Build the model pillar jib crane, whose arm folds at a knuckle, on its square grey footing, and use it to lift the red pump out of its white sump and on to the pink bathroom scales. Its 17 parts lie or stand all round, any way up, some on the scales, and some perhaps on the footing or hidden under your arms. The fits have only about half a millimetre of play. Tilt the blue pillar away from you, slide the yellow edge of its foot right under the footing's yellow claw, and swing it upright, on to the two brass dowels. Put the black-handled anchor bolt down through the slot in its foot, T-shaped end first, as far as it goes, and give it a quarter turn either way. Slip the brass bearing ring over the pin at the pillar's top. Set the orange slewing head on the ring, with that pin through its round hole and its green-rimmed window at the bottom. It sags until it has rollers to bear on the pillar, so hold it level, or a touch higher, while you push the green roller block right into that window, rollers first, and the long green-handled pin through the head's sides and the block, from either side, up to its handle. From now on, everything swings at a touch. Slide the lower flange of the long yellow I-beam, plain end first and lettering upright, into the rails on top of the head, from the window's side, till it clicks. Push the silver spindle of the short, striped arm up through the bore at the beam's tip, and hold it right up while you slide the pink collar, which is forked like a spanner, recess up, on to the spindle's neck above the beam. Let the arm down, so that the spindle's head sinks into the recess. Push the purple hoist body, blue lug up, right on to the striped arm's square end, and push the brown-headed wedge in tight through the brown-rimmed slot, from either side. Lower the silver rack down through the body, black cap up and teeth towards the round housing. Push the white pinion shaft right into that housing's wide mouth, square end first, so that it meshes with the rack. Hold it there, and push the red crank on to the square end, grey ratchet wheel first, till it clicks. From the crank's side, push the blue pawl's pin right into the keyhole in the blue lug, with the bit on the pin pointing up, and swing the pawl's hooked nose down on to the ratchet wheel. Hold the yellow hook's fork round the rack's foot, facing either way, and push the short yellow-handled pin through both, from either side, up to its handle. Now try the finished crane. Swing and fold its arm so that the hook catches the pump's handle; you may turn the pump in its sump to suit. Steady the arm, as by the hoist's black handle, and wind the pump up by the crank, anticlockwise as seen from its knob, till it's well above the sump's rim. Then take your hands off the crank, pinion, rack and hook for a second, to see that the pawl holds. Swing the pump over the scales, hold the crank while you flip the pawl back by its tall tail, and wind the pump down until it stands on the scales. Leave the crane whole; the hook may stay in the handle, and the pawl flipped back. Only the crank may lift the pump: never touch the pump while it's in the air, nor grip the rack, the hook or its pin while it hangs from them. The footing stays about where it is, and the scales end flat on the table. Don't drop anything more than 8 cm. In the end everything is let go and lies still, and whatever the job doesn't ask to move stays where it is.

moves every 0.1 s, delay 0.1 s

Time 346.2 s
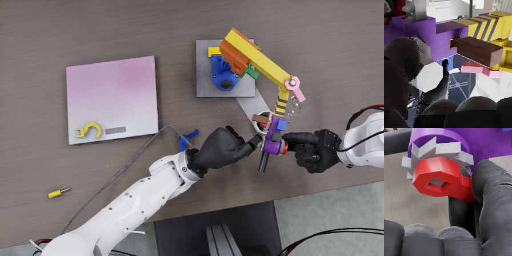C586 R556743259431541560517429568012e645666204 L539737257598521504514426566017e437713192

R497499500
R499499500
R500499499
hold
hold
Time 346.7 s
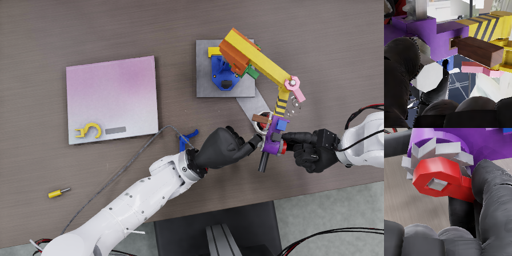C586 R555743259431541560518429568012e645666204 L539737257598521504514426566017e437713192

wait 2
R500499500501499500514
R500499500501499500510
R500500500500500500506
hold
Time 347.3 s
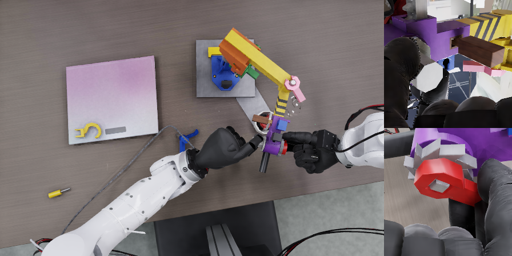C586 R555743258431541559517429568017e645666204 L539737257598521503514426566017e437713192

hold
hold
R500501500500501500513
R500502500500501500513
R500501499499500500506
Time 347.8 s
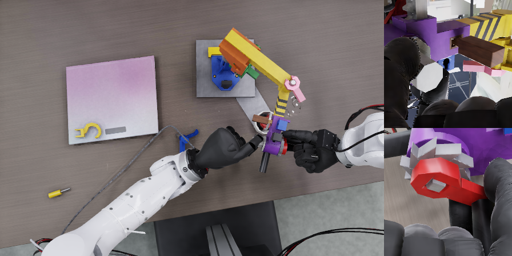C586 R555743259431541560518429568025e645666204 L539737256598521503514426566017e437713192

hold
hold
hold
hold
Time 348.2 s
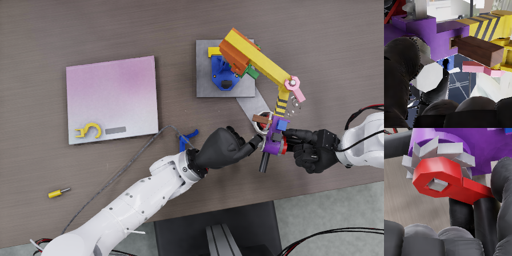C586 R555743258431541560518429569028e645666204 L539737257598521503514426566017e437713192

L500500500500500500514
L500500500500500500508
L500500500500500500505
hold
hold
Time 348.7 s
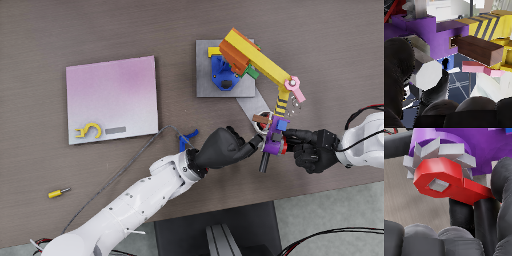C586 R555743258431541560517429569028e645666204 L539737257598521504514426566021e437713192

hold
L500500500500500500524
L500500500501500500524
L500500500501500500511
hold
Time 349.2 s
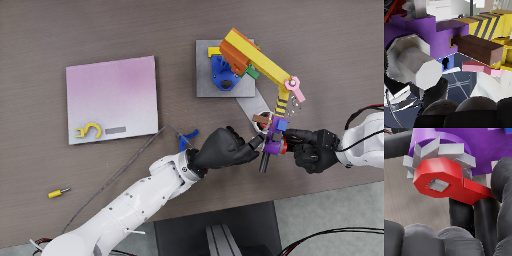C586 R555743258431541560518429569028e645666204 L539737257598521504514426566042e437713192

hold
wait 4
R508496494 L491495496
R515491487 L482490492
R524489484501501501500 L475497494497500503500
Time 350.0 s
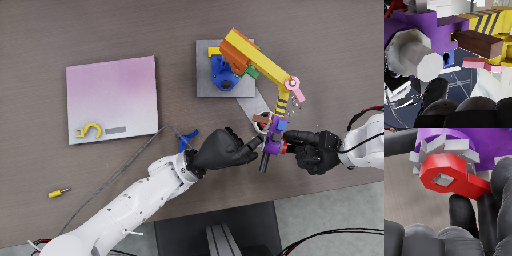C586 R557742257431541560517430569028e646666201 L537735256598521504514426565043e435712191

R529489484 L474506497494501506500
R530491487501501501500 L475510497493502507500
R518487494504503506505 L476516499492502508500
R508483501507505510505 L475521501491502509500
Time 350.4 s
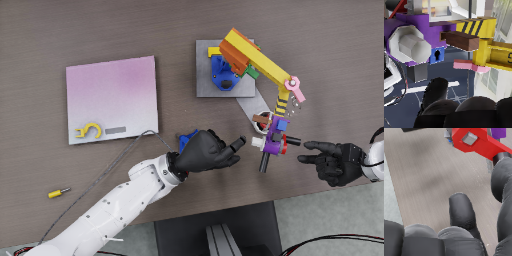C586 R567738251431538561520429567029e651665188 L526738254596529500521433571043e426707187

R503485501506504510500 L478520502492502508500
R503486500506504510505 L478521504491502509500
R503484501507504511505 L476524504490502510500
R503486500505503510500 L477521504492501509500
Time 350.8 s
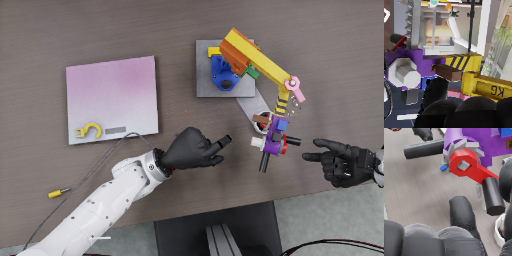C586 R569731252430521568535427558034e652666179 L518747255591541492531446578043e422703186

R503486501505502510505 L477521503492501509500
R503484502507502512505 L475524502490502510500
R504487502506502510500 L477521503492502509500
R504487502505501510505 L477521504492502508505
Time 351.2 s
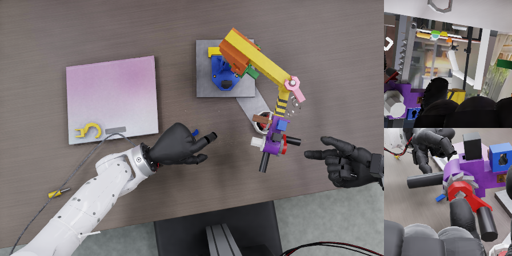C586 R570725252430504571548428551039e653666174 L509756256585551484539460583043e420699186

R504483503505501512505 L475524504490502509505
R504486502504501510500e500496500 L477522504492501509500
R503486502505500511500e500495503 L478520503492502509500
R503486502505499512500 L478522502491502509500
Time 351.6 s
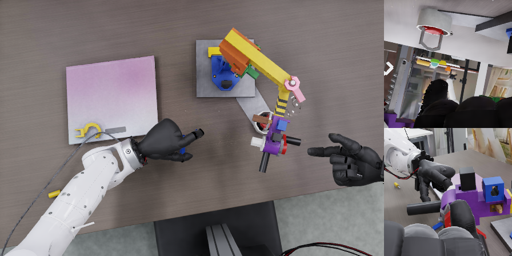C586 R571718253431487571559433545043e653666173 L499765258577558475546476586047e419697188

R503488502504500510500 L479520504492501508500
R503488501503499510500 L483517503493501507500
R503486502503499511500 L486513502495502506500
R503488503502499510500 L489511501496501505500
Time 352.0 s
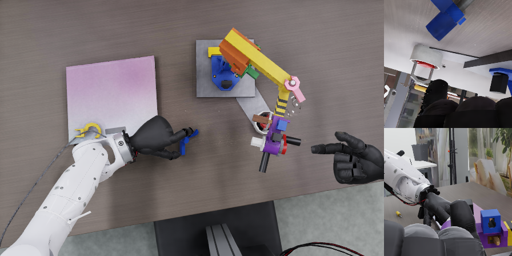C586 R572712254434472569569441542043e653665175 L492772259570563467550491586047e421696190

R501493501502499506500 L493508501497501503500
R501494501502499505500 L497503500
R501493501501499506500
R501493501501499506500
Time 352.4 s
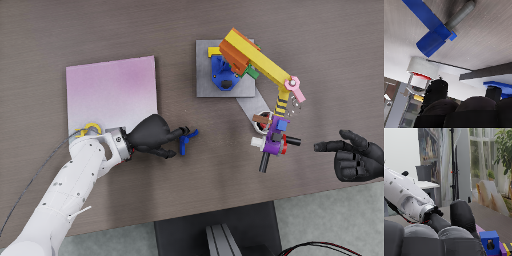C586 R573708255436463568574448541043e653666177 L489774259567565464551495586047e421696192

R501493500501499505500
R501494501501499505500
R501493501501499505500 Le500495504
R500496500501499503500 Le500495504
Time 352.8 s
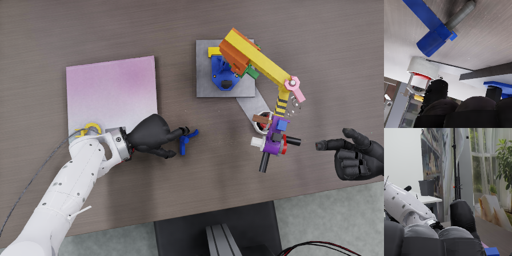C586 R573705255439457566578453542043e652666179 L489774259567564464551495586047e421696192

hold
hold
hold
hold
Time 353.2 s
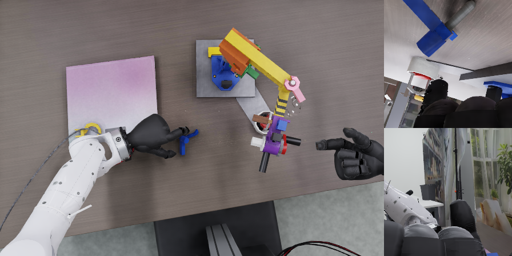C586 R573705255439456566578454542043e652666180 L489774259567565464551495586047e421695193

hold
hold
hold
hold
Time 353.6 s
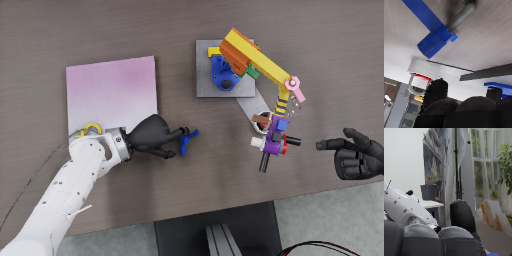C586 R573704255439456566578454542043e652666180 L489775259567565464551495586047e422695193

hold
L508505503500499500481
L516510506500499500481
L517514502500501500493
L512516500
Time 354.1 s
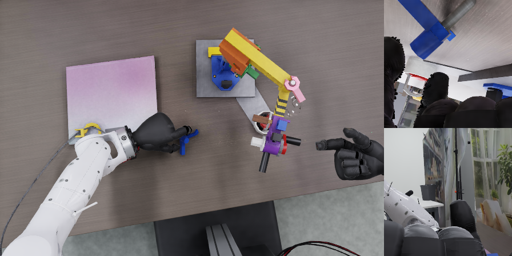C586 R573704255439456566578454542043e652666180 L493777261567565464551495586030e424697194

L507515498
L505513496
L501508497499500501491
L500503498499500501491
